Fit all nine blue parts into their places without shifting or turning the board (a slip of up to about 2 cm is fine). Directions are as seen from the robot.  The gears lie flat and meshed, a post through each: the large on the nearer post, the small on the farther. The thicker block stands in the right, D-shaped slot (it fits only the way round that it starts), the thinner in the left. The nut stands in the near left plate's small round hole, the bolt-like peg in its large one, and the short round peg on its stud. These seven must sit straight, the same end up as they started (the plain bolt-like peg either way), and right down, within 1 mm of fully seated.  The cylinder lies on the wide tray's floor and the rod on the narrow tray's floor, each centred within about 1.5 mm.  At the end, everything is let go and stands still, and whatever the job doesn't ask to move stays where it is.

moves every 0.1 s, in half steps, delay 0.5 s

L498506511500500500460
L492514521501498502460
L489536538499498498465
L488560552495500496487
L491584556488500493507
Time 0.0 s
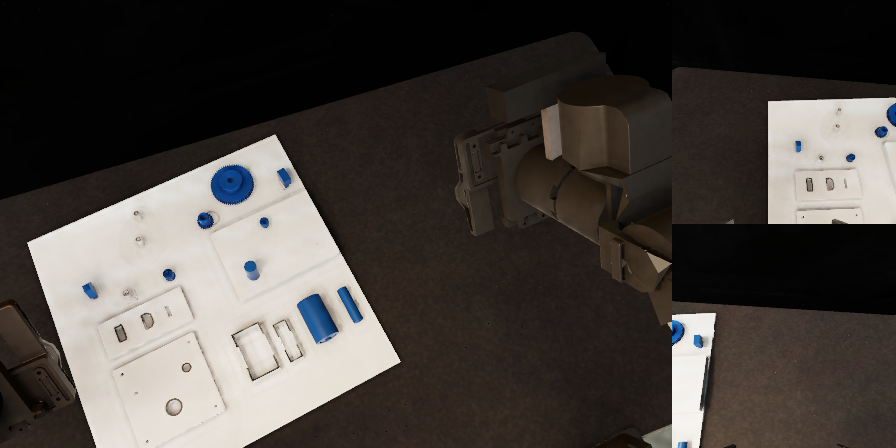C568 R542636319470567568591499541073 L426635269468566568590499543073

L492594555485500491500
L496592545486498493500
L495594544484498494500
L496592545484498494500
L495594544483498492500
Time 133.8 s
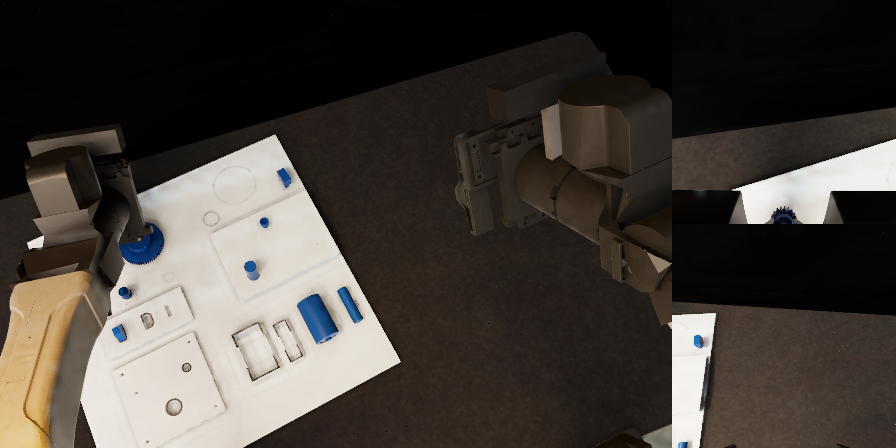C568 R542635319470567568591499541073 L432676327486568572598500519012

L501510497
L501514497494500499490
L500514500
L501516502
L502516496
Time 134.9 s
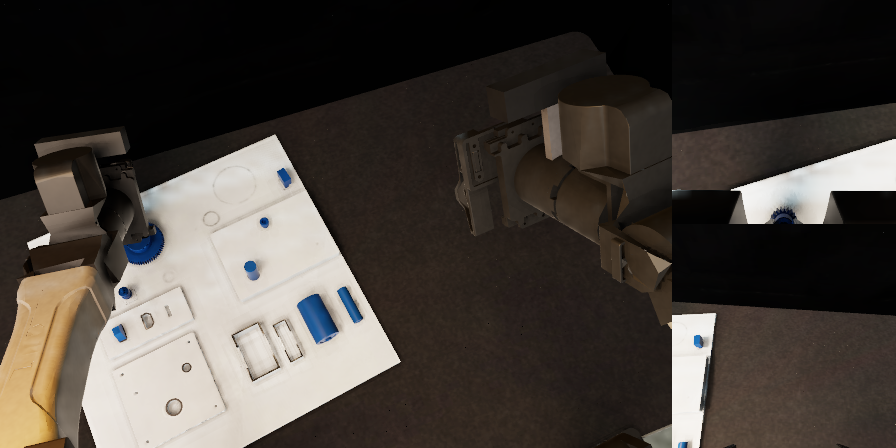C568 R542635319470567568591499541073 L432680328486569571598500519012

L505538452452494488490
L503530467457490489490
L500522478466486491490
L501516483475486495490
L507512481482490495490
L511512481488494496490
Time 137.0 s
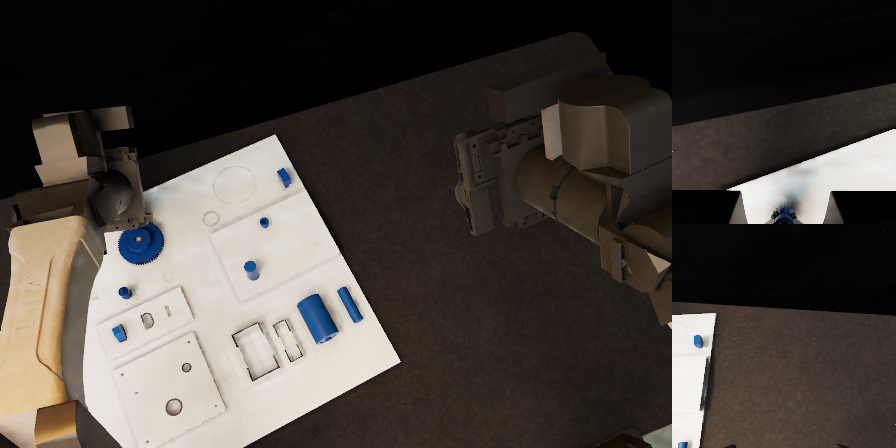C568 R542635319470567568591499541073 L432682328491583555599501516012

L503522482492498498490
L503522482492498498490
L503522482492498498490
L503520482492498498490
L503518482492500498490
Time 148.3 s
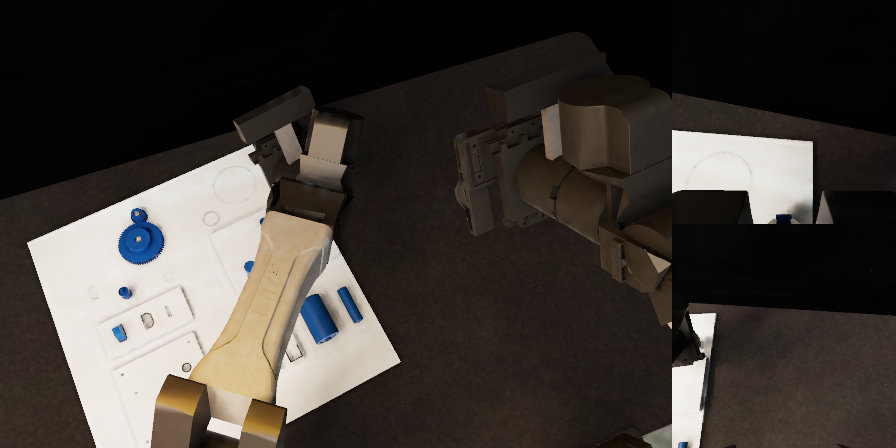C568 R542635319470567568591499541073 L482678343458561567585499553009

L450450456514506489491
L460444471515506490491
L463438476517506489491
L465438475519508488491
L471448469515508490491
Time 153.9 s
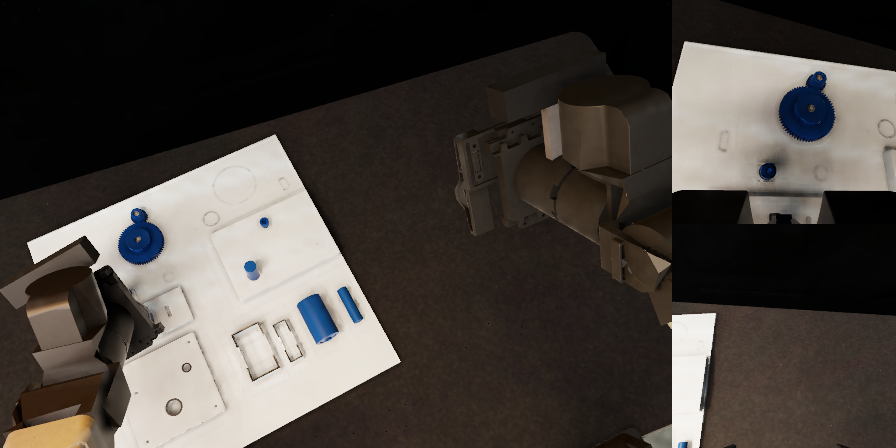C568 R542635319470567568591499541073 L439679292480574564586481548009

L494524468484498501491
L489524464483496504491
L482524461484494505491
L478522466485492507491
L477520472487492506491
L482514483492496505491
L482510490494496506491
L474502500499494510491
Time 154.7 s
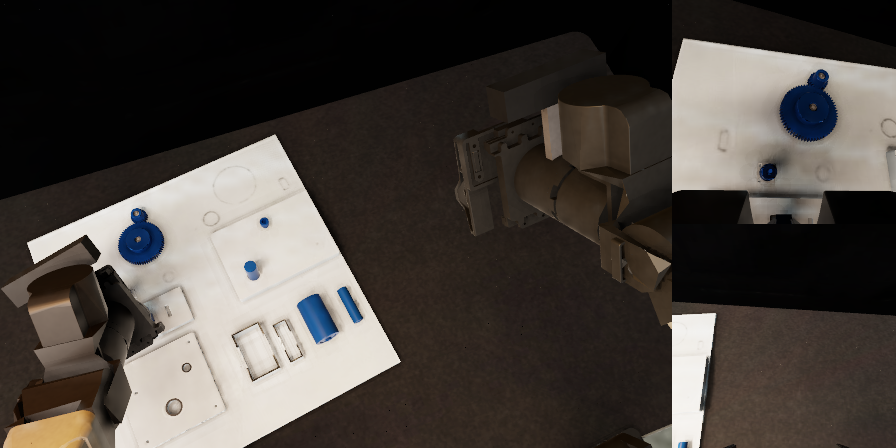C568 R542635319470567568591499541073 L439680292480575564586482548009

L466494510504492514491
L475502502506496520491
L484508494507498526491
L492512491509498532491
L496508490508498535491
L495508489505498530491
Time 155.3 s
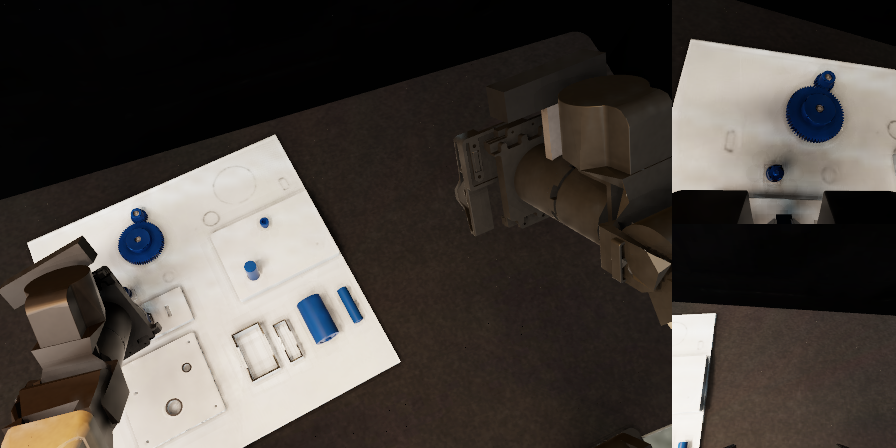C568 R542635319470567568591499541073 L438680292479575563585483549009

L499510487502500525491
L503512486501502521491
L502512485500502514491
L506514484498502511491
L511516484498504508491
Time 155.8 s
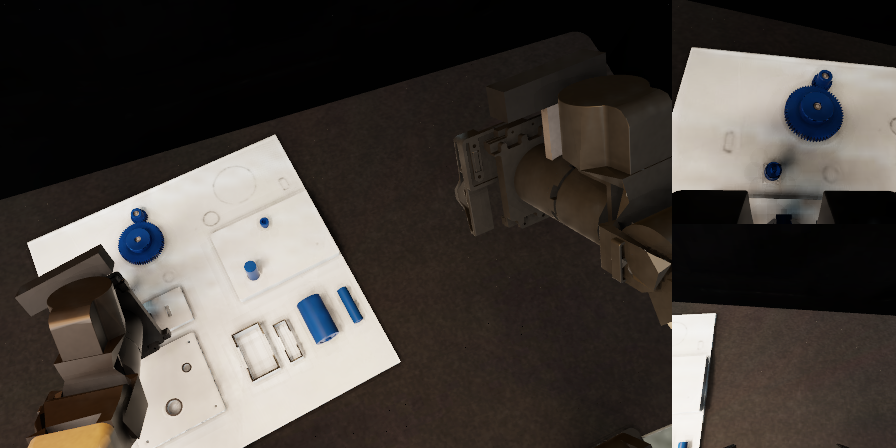C568 R542635319470567568591499541073 L439682292471569566587491548009

L515520483497504507491
L515518483496504505491
L515518483495504503491
L514518484494504502491
L514518484494504502491
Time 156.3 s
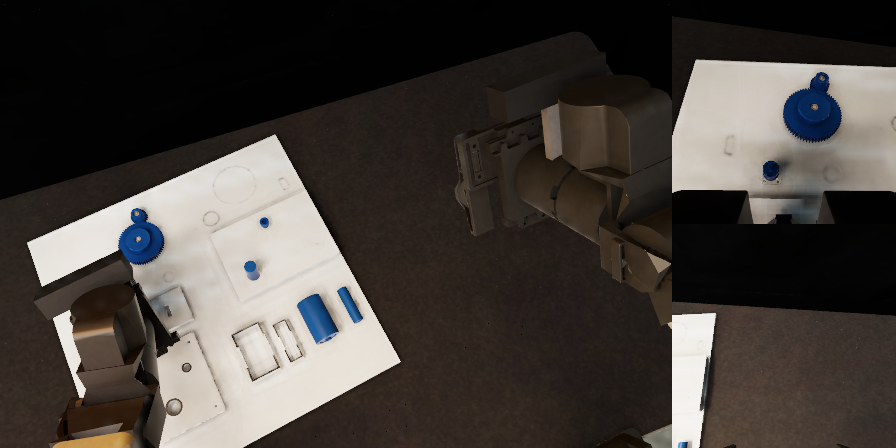C568 R542635319470567568591499541073 L439682292466565568588496547009

L514518484493504500491
L514518484493504500491
L513518482494504499491
L511518484494504499491
L511518484493504497491
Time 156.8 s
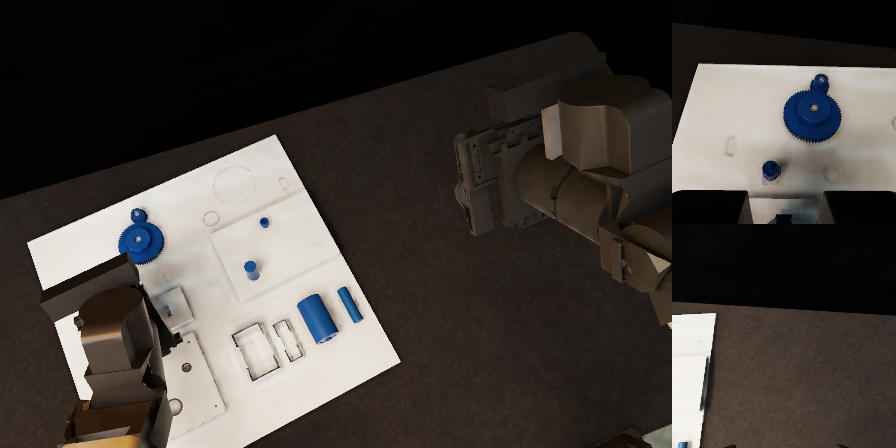C568 R542635319470567568591499541073 L439682292465564569588498547009

L511518484491504496491
L509518485491504496491
L511518484491504496491
L504506491496500498491
L497496499500498500491
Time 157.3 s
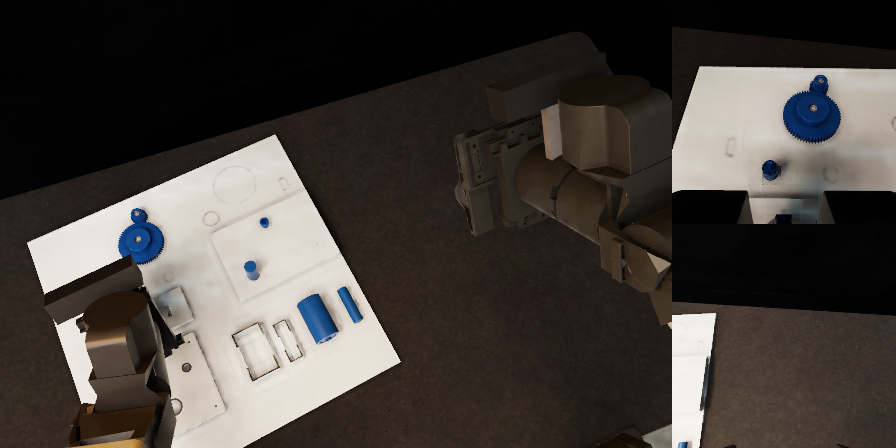C568 R542635319470567568591499541073 L439682292463562570588499547009

L496496500500498500518
L497494499500498500518
L496486500503498501517
L488470508509496504500
L485454507514494503500
L487438509519494504500
L488414515525494505500
L487392525532496506500
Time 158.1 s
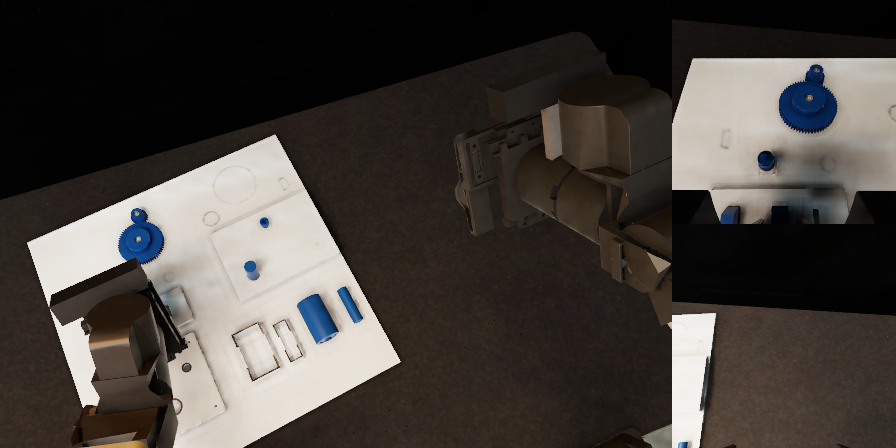C568 R542635319470567568591499541073 L441683291465564569589500545029

L493390530532498506500
L496400531527500504500
L505422534515504505500
L513436539507508503500
L522440550499516503500
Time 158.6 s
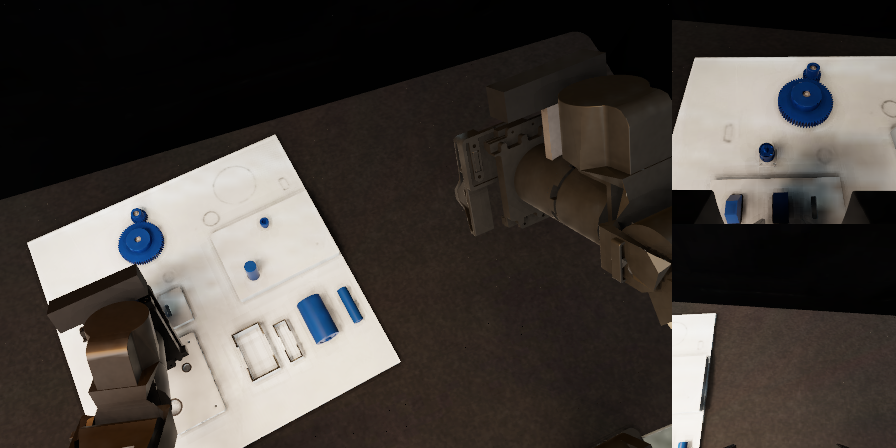C568 R542635319470567568591499541073 L442680288467563570590498544026

L529450557494520502500
L537464562485526502500
L544474562481528503500
L549476561476532503500
L549474561476532503500
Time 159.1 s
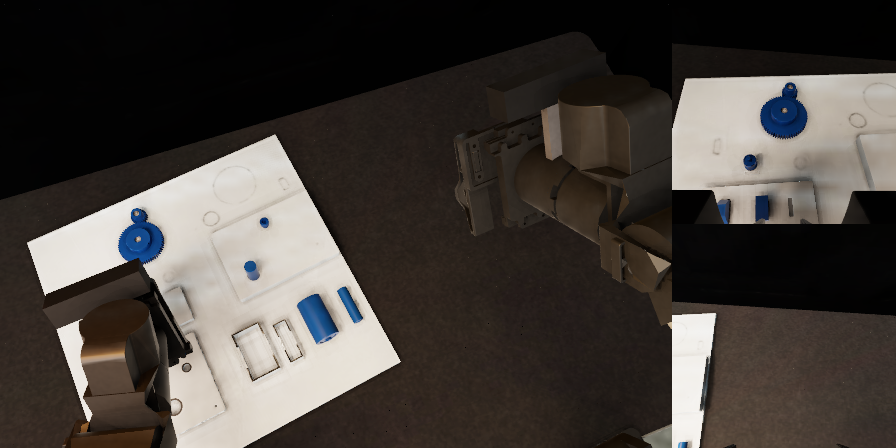C568 R542635319470567568591499541073 L446672290472561574592496538026

L547470562478532502500
L545472564478532502500
L542472566482528502500
L539474568485526502500
L531484563490520504500
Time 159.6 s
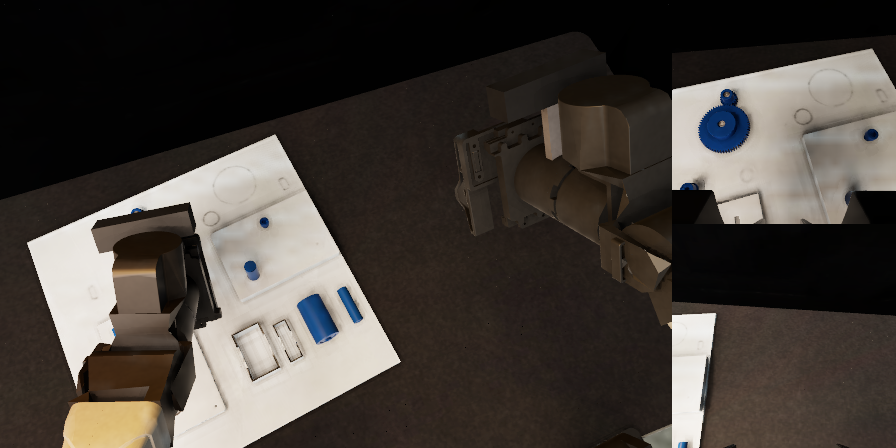C568 R542635319470567568591499541073 L459669301490575566599499517026

L522492560496514505500
L507494545502508506500
L499498539503504505500
L494498539508502505500
L494496546510500505500
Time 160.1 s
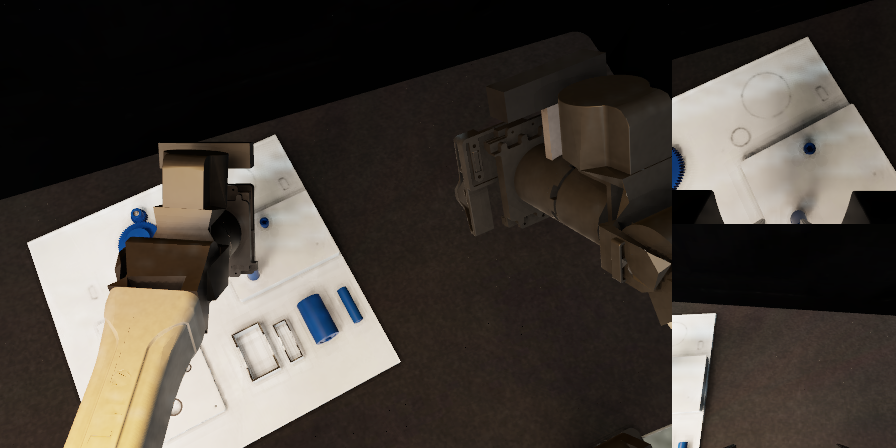C568 R542635319470567568591499541073 L472668312504584554600497496026

L494494549513500506500
L494486549515498505500
L492484550515498505500
L490482551515498505500
L490486551515498505500
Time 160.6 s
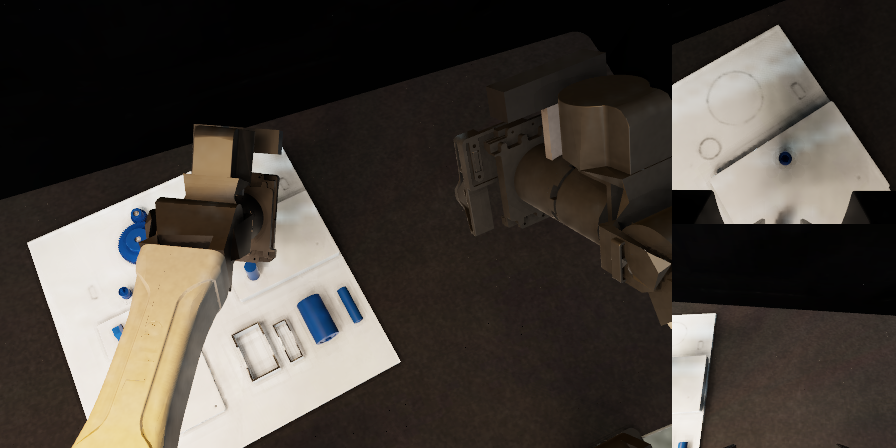C568 R542635319470567568591499541073 L475673313507588546600497491026

L491490549515498505500
L490488544515498505500
L489482545517498504500
L487476546518496505500
L485472547519496504500
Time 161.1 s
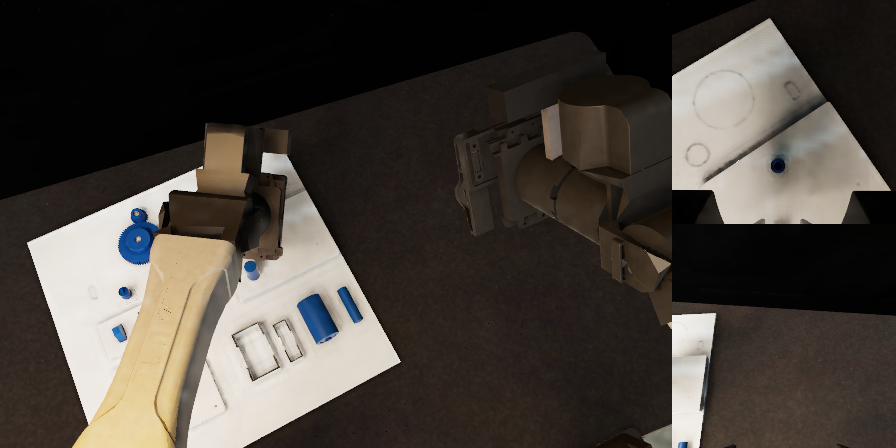C568 R542635319470567568591499541073 L477675315508589544599497490026

L484472546519496504500
L484474546519496504500
L485476543518496505500
L487482535514496503500
L488492522509498504500
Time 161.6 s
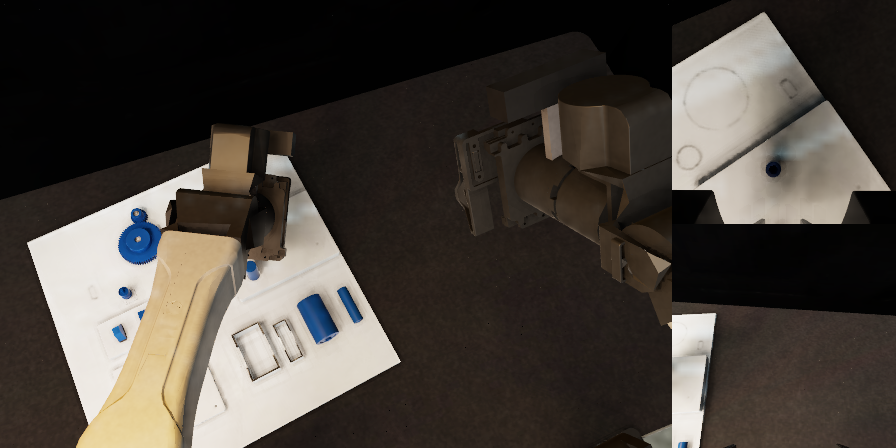C568 R542635319470567568591499541073 L478677315508590543599497489026

L491500508
L494504499
L495506496
L496506493
L497508492
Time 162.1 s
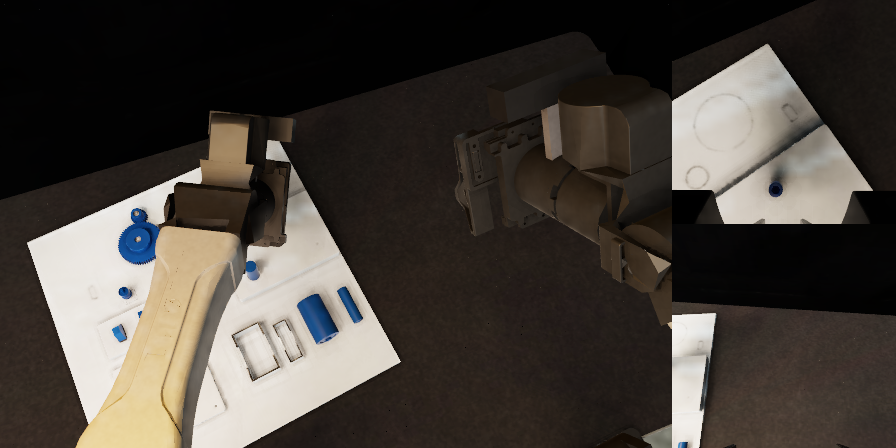C568 R542635319470567568591499541073 L478674320507586550599498489026

L497506492
L497506492
L498506494
L498502497
hold
hold
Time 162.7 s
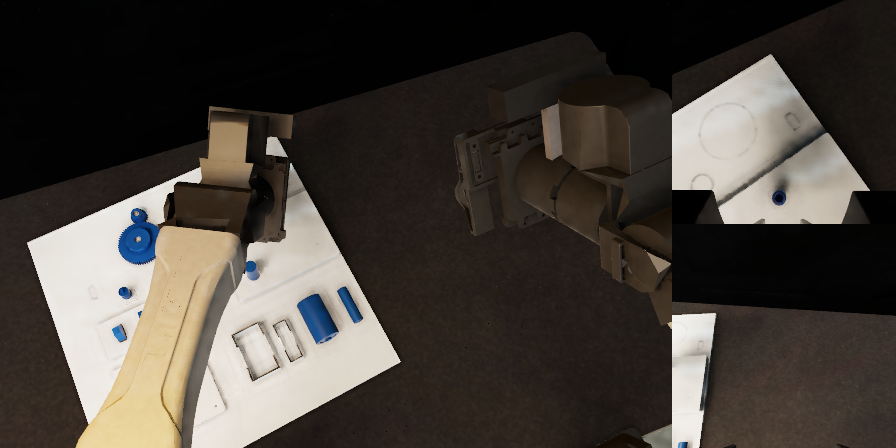C568 R542635319470567568591499541073 L477673321506586551599499489026

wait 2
L502506506
L500512514
L501520521
L500520526
L500512526502500499500
L501502528
L502494525
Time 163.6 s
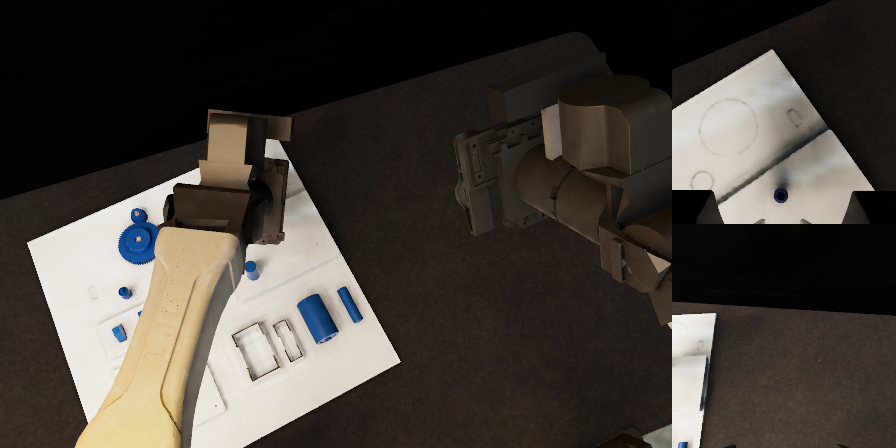C568 R542635319470567568591499541073 L477675321506586550599499489026

L502496518504500500500
L502500515502500499500
L504506514
L503506512
L502500511
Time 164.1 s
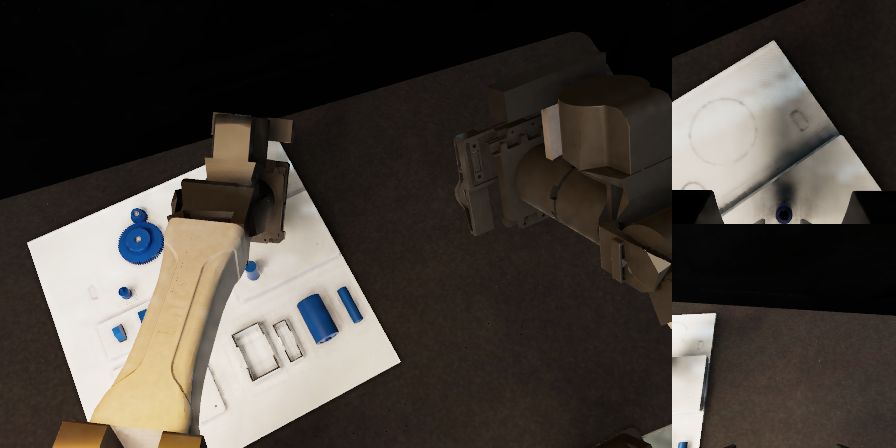C568 R542635319470567568591499541073 L476680323506587548599499489026

L502496511
L502496511
L502496511
L502496511
L502496511
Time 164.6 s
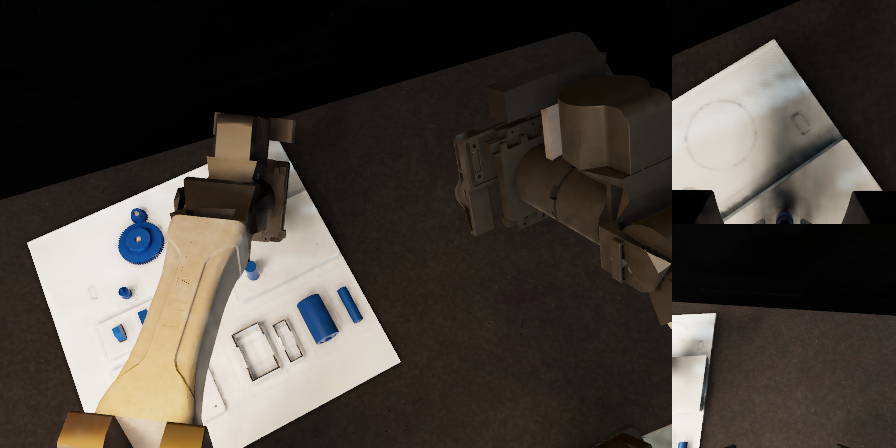C568 R542635319470567568591499541073 L476682323506588547599499489026

L502494511
L504494510
L503494508
L502496503
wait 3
L500500500498500501473
L500500500500500500473
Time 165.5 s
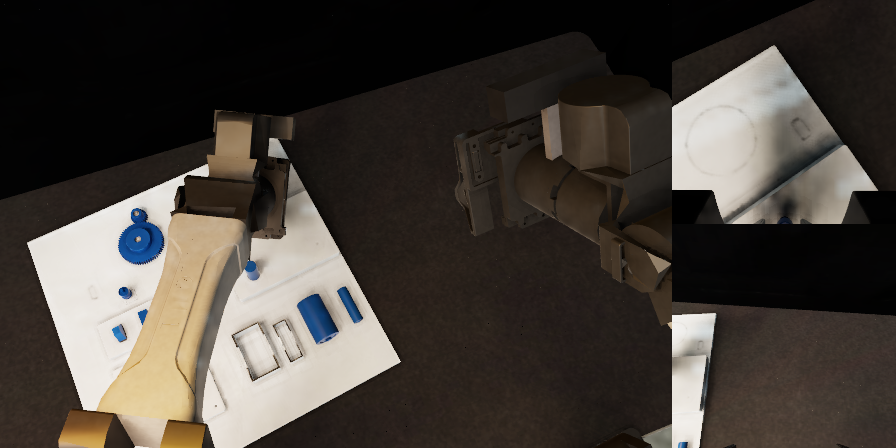C568 R542635319470567568591499541073 L477682325506587549599499489026

L501496497500500500487
L501490497502500499490
L501484497502500499490
L501480497503500501490
L503472498504502500490
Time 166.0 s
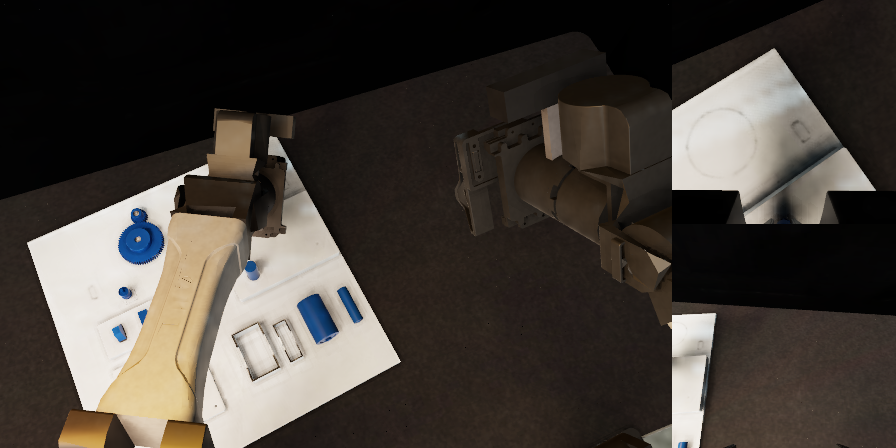C568 R542635319470567568591499541073 L476681325506587549599500490010

L503466498506502498490
L503452498509502499490
L503436498513500499490
L502410496518500498490
L502382496522500498490
L502366496527500497490
L501370490525500498490
L493400471515498498490
L486428452506496498490
L474464426493494500490
L463486409486490500490
